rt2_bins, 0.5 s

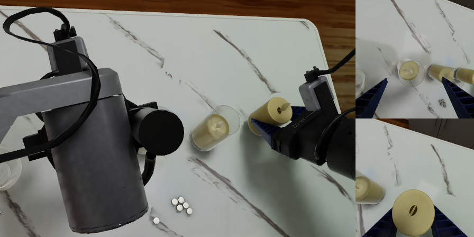R 388 -225 54, 61 36 -71, 50 -86 -1, 48. L 350 93 114, 41 -16 -90, 20 -95 26, 103. Camera 151 199 716, 31 -34 -89, -11 -94 32

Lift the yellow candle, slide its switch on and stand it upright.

0 130 143 164 180 158 122 246 132 125 152 88 149 155 0
